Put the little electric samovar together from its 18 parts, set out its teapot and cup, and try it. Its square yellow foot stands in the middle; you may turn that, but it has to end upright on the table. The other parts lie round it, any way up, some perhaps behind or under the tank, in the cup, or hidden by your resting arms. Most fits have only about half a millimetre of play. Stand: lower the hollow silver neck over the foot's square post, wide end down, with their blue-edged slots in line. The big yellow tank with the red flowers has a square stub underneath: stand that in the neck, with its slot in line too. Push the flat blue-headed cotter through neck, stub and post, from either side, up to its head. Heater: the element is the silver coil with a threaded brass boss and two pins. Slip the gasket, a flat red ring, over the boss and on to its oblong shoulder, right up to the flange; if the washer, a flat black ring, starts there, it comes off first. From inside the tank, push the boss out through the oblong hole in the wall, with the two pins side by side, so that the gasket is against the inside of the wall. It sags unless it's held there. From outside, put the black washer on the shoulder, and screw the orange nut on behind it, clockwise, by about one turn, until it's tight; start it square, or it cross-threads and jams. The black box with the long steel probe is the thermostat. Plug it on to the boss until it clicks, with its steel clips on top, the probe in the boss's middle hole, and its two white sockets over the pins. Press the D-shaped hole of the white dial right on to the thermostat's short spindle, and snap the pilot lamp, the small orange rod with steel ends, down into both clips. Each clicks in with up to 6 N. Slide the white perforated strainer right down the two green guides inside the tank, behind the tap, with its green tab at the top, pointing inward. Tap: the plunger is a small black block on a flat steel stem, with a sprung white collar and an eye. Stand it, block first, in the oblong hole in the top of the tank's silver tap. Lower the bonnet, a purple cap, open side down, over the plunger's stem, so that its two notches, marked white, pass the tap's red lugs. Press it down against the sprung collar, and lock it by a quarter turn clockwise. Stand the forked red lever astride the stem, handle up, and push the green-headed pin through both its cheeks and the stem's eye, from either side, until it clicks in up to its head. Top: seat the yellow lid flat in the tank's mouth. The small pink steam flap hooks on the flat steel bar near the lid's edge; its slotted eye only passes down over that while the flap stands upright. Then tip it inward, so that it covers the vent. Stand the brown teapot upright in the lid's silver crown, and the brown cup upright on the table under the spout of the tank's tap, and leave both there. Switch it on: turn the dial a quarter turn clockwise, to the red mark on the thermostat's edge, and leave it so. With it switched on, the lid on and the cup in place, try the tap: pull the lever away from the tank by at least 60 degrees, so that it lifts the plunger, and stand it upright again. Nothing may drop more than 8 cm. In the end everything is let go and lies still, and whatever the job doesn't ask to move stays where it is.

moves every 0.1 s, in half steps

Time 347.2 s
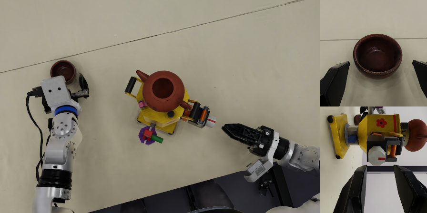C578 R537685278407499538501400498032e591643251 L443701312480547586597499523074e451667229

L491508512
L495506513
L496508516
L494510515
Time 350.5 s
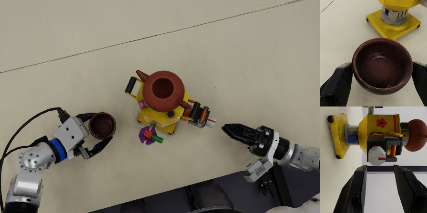C578 R537685278407499538501400498032e591643251 L472694279573550546553501415063e440655215

L619538435500568502490
L595534452498550502490
L572530465498536502490
L535518479498518502490e511524505
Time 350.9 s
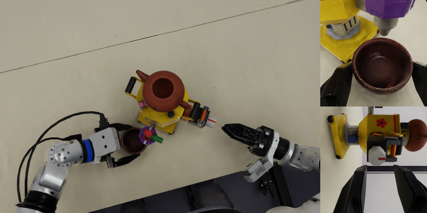C578 R537685278407499538501400498032e591643251 L489699271583551522525501403063e442660219

L515510489498506500490
hold
hold
hold
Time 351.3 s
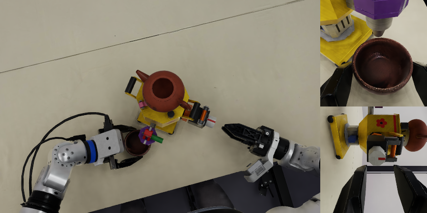C578 R537685278407499538501400498032e591643251 L489700271583552521523501403063e443661219

hold
hold
L506500501
L511502505
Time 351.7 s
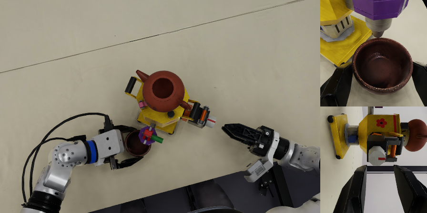C578 R537685278407499538501400498032e591643251 L490700270584551521524500403063e444662219

L519504508
L521506509
L519506506
L513504505
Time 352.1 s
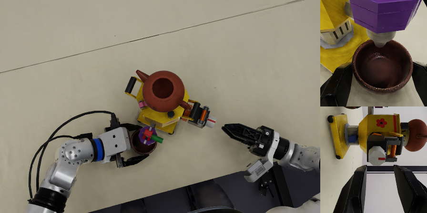C578 R537685278407499538501400498032e591643251 L493701272584551521524500403063e444663220

L511504505
L513506505
L515506507
L511506507
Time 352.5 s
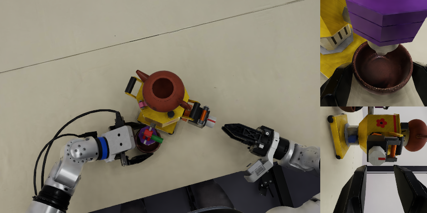C578 R537685278407499538501400498032e591643251 L495701272584550520524500403063e445664221

L505506503
L502508502
L502506502
L502504502
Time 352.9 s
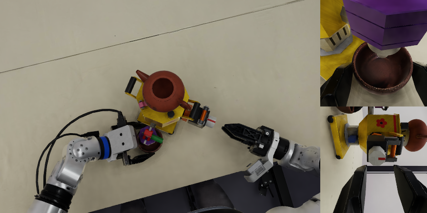C578 R537685278407499538501400498032e591643251 L496702273584551520524500403063e446665222

hold
hold
L500506502
L500508502
L500510502
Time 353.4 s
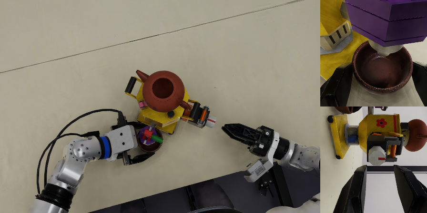C578 R537685278407499538501400498032e591643251 L496703273584551520524500403063e446665222

L500510502
L500508502
L498504500
hold
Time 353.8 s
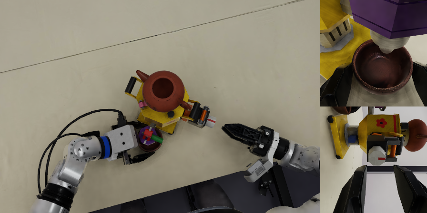C578 R537685278407499538501400498032e591643251 L496704273583551521524500403063e447665222

hold
hold
R489502504 L500502500500500500514
R479506510499500504500 L500502500500500500512
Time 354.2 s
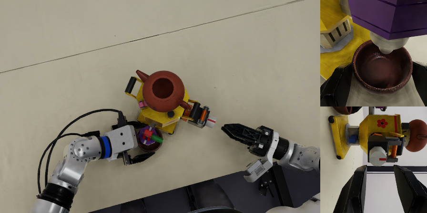C578 R536685278407499537500400499032e590644251 L496704273584551521524500403068e446665222

R468504515499500506500 L490498498500500502510
R465502521501502506500 L483492494
R471498520 L469480491
R476498515 L461468489
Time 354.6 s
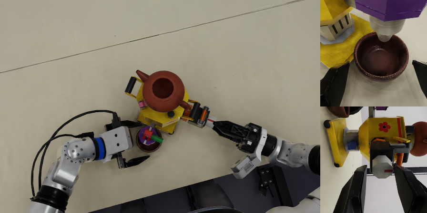C578 R531686280407497537503400499032e589646253 L492702272582553521524500403074e445663221

R487496511 L465444492502506500500
R490496506 L475422494503512505500
R495494505 L494390499502524517480
R495494503 L508372502501532525480
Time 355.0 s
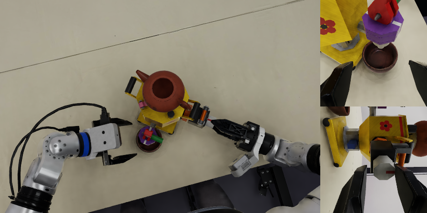C578 R530686281407497537502400499032e588647254 L487687272580559514513505401060e441653222

R495494503 L516368500500542537463
R495494503 L517378498496546542472
R497496503 L513412499495550548479
L507444504494548552492
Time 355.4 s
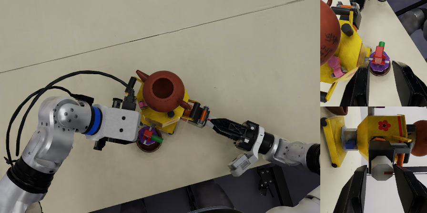C578 R529686281407497537503400498032e588647254 L492664273563577492478508403024e444640236

L498480508496536544500
L495504505496526534500
R498500500500500500468 L496516501494512515500
R498500500500500500468 L498508502495504505500
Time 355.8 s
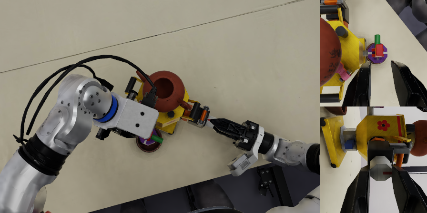C578 R529685281407496537504400498023e588647254 L492664273545588483462501408023e449631242

R500502500500500500477
R500502500498498500477 L501496504
R500502500498498500477 L503494505
L503494505
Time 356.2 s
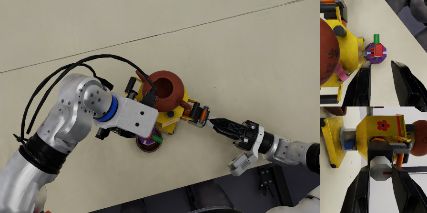C578 R529685282407496537504400499023e588647254 L492664273545588482462500408023e449631243

L501496504
hold
hold
hold
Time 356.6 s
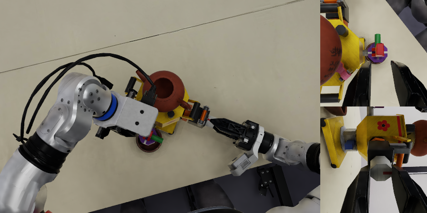C578 R529685282407496537504400499023e588647254 L492664274545587482462500407023e449630243

R500500500477500509490
R500502500455498518490
R500502498439498525490
R500502498436498527490
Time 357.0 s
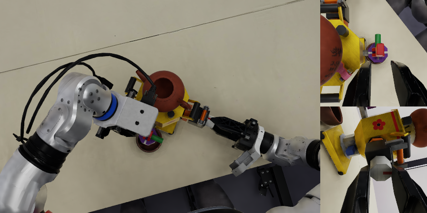C578 R529685282407495537514404524023e587647255 L492664274545587482462501407023e449630243

R500502498435498526490
R500502498435496526490
R500502498433496524490
R500502498433496524490
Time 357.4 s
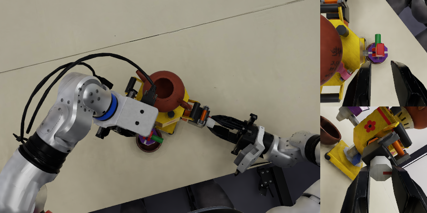C578 R529686282407495537526420554023e586648256 L492664274545587482462501407023e449630243

R498502498435498526490
R500502498435498526490
R500502498435496524490
R500502498435496524490e490516506
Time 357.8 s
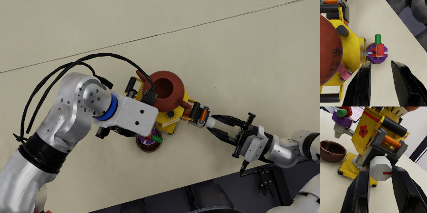C578 R529686282407496537535457583023e583651258 L492664274545587482462501407023e449630243

R500502498435496524490e486516507
R500502500436498527490
R500502500437498525490
R504504501437498525490
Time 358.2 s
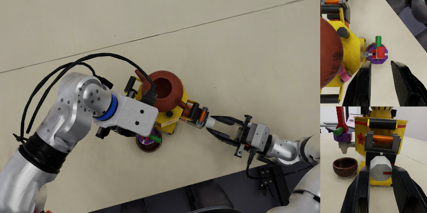C578 R529685281407495536536498593023e581652260 L492664274545587482462501407023e449630243

R503506503458502515490
R503506505478504505490
R502508500494502499490
R500508498
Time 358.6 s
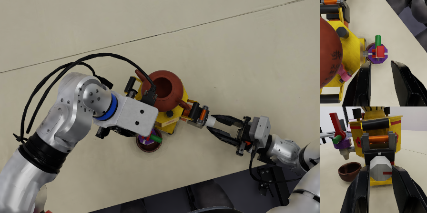C578 R529685282407494537537512592023e581652260 L492664274545587482462501407023e449630243

R500506498
R500506498
R500506498
R500506498
R500506498
R500506498497500497514
R500506498498500498510
R500504498498500500507
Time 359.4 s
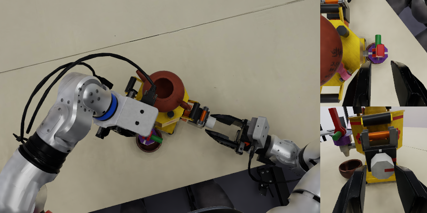C578 R529687281407497537536513592033e581653260 L492664274545587482462501407023e449630243

R504496501
R503496503
R503498503
hold
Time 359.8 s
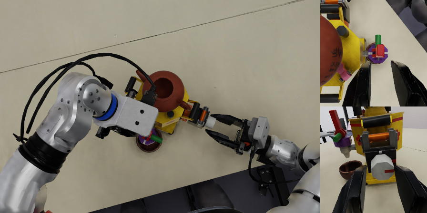C578 R529686281407496537536513592033e581653260 L492664274545587482462501407023e449630243

hold
R509500498 L504512499
R513500495 L507522495
R525500491 L512534494
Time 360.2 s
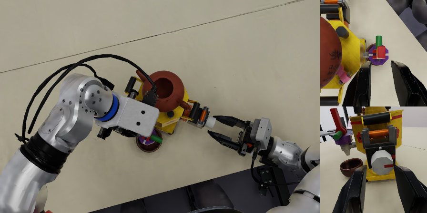C578 R531687280407497537536513592033e582653259 L493665274546587482463501407023e449631243

R533496489 L514540493
R538496488 L512534494e502492500
R533494491 L507522495e502484498
R526492494 L504516493
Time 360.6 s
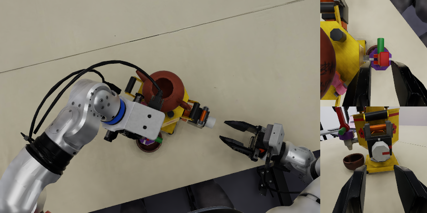C578 R537688278407497537536514592033e586653255 L495669273545588483463501407023e449630243

R522492495 L504516493
R515494497 L501510496
R513496497 L501506496
R513496497e516498477 L500504498
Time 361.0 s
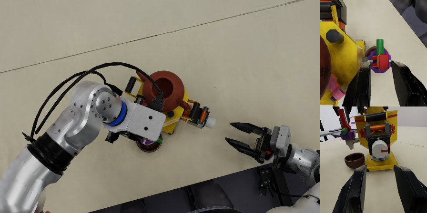C578 R540687276407496537536513592033e587653253 L495671273545588483463501407023e449630243

R515496497e518496473 L498504498e502486498
R513496499 L498504498e502484498
R505494497 L499504496
R506498499 L498504498498500500487
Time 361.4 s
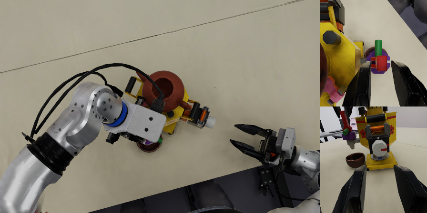C578 R542687275407495537536513592033e590653249 L495671272545587482462500408020e450629243

R504500501 L500502500500500500487
L500500502500500500494
hold
hold
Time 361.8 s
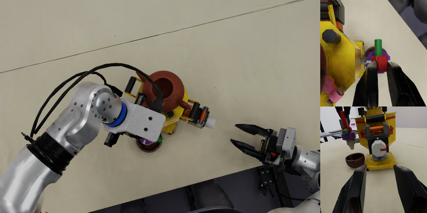C578 R543687276407495537536513592033e590653249 L495672272545587482462500407010e450629243

hold
hold
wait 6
L498500498509500498500
L499500496516500493500
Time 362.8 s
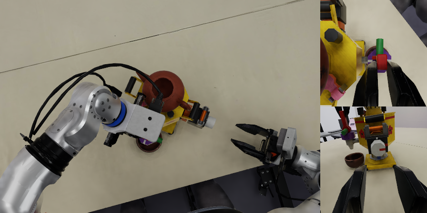C578 R543687276407495538537513592033e590653249 L495671273546587485463503407010e449628241

L499500487529502488500
L499500485541502483500
L498502481552504481500
L503502480554506479500
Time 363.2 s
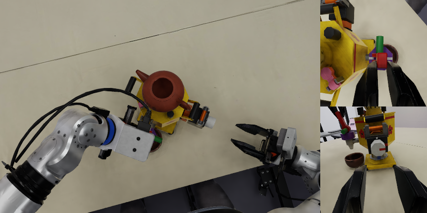C578 R543687276407495538537513592033e590653249 L493672271555583507467529410010e442629230

L504504481556508480500
L506504481556508478500
L506506481556508478500
L506506481556508478500
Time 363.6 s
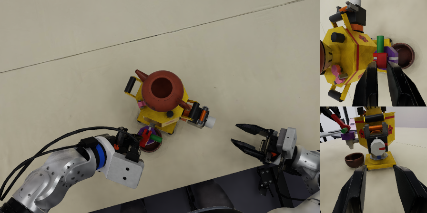C578 R543687276407495538537513592033e590653249 L492672269564571531472558424010e439630218

L506508481554508479500
L504512482554508479500
L504514482554506478500
L502514484554504478500
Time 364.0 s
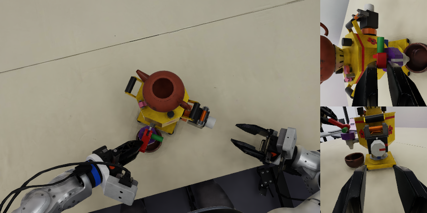C578 R543687276407495538537513592033e590653249 L492674267573548550479584450011e438630211

L499514485552504479500
L499516487552502481500
L498514489540502485500
L500512492529502490500
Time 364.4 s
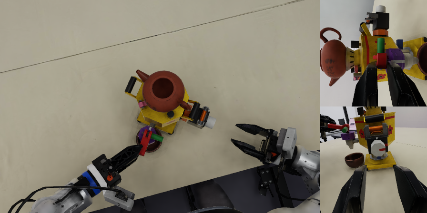C578 R543687276407495538537513592033e590653249 L492676266578519559491598480011e438636212

L500508492515500495500
L500506492
L500504492
L502504492
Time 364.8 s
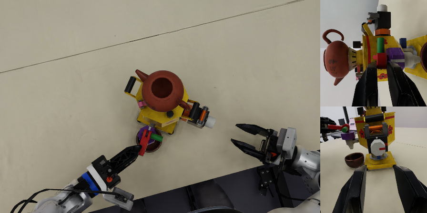C578 R543687276407495538537513592033e590653249 L492677266578515561492599486011e438637213

L502504492
L502504492
L502504492
L503502495
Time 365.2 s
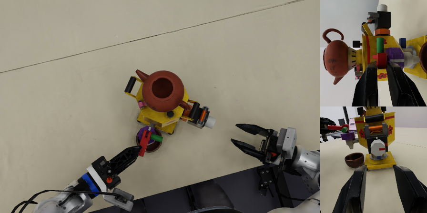C578 R543687276407495538537513592033e590653249 L492677266578515561493599485011e438637213

L503502495
hold
hold
hold
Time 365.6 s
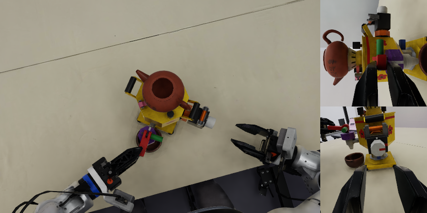C578 R543687276407495538537513592033e590653249 L492677265578515561493599485011e438637213

hold
L500500502491500504500
L500498502484500507500
L501490504469500511500
L503486505458500515500
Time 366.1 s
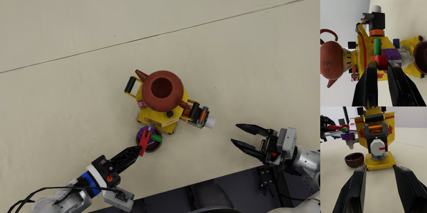C578 R543687276407495538537513592033e590653249 L492677266577528558486595473011e438634212

L505484503447500519500
L507484504443500518500
L507486506443498518500
L506486508443498518500
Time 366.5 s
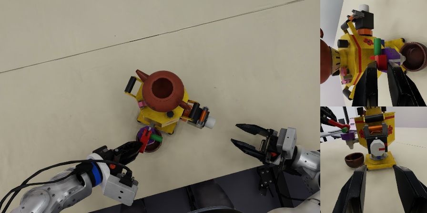C578 R543687276407495538537513592033e590653249 L492674267571555544474579444011e439630213

L506488510442498520500
L504488511442496522500
L503490515442494522500
L501492515444494522500
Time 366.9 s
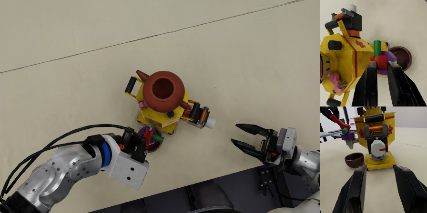C578 R543687276407495538537513592033e590653249 L494672268562576522464551422011e440630222

L500494516444494522500
L498494518444494522500
L499496520444492520500
L497496520446492521500e543504573
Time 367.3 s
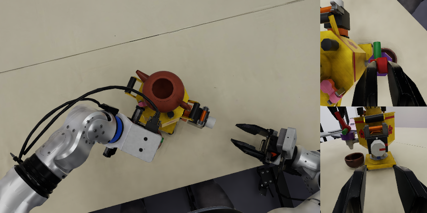C578 R543687276407495538537513592033e590653249 L496672270550586494459517410011e445629236

L496496518457492517500
L496492516471492512500
L497488514487494505500
L500488510
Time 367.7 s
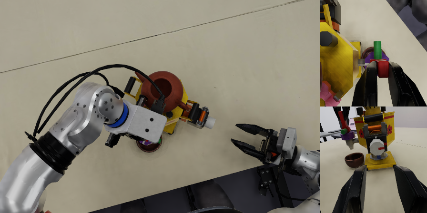C578 R543687276407495538537513592033e590653249 L495673272544587479461497408011e450630243

L500488508
L503488507
L505488507
L505488507
